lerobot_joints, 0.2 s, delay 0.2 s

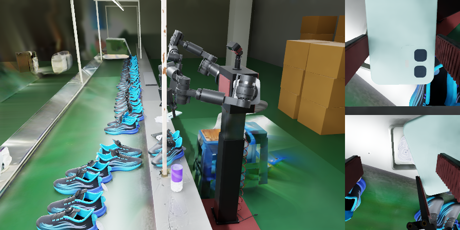R joints 27 49 -4 -105 102 75 -115, 371 -148 235, 20 10 -97, -43 90 1, 84. L joints -13 87 -14 -52 -109 87 59, 388 -58 193, -18 -16 -97, -70 71 1, 74. Camera 560 1711 847, -10 -93 -34, -99 11 0
{"right_j1.pos": 27.0, "right_j2.pos": 48.6, "right_j3.pos": -4.4, "right_j4.pos": -104.7, "right_j5.pos": 102.0, "right_j6.pos": 74.9, "right_j7.pos": -115.0, "right_grip.pos": 98, "left_j1.pos": -13.4, "left_j2.pos": 87.5, "left_j3.pos": -13.9, "left_j4.pos": -52.1, "left_j5.pos": -108.6, "left_j6.pos": 86.7, "left_j7.pos": 59.1, "left_grip.pos": 87}

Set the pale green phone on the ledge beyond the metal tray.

{"right_j1.pos": 24.6, "right_j2.pos": 53.3, "right_j3.pos": -0.4, "right_j4.pos": -102.4, "right_j5.pos": 104.1, "right_j6.pos": 76.1, "right_j7.pos": -131.4, "right_grip.pos": 100, "left_j1.pos": -13.4, "left_j2.pos": 87.5, "left_j3.pos": -13.9, "left_j4.pos": -52.1, "left_j5.pos": -108.6, "left_j6.pos": 86.7, "left_j7.pos": 59.1, "left_grip.pos": 39}
